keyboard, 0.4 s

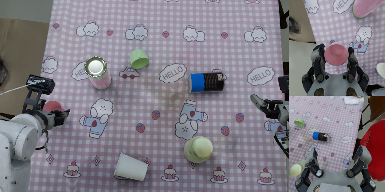R 347 714 224, -17 56 81, 98 -3 22, 120. L -277 845 198, 10 87 49, 98 0 -21, 66. Camera 924, 0 96 28, 100 0 0

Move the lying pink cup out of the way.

L> a5 f1 w58 x6
